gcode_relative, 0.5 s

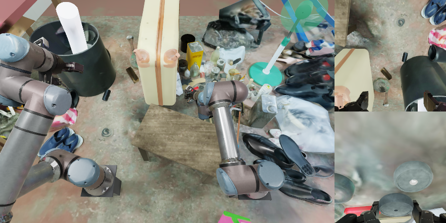R 746 -133 23, 62 24 -74, -35 93 0, 55. L 374 452 728, 50 -3 -86, 2 100 -2, 88. Camera -168 24 1349, 49 2 -87, 2 -100 -1

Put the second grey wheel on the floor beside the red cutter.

T1 G91 G1 X-0.2 Y-0.4 Z0.5 A0.0 B0.0 C0.0 S14.4
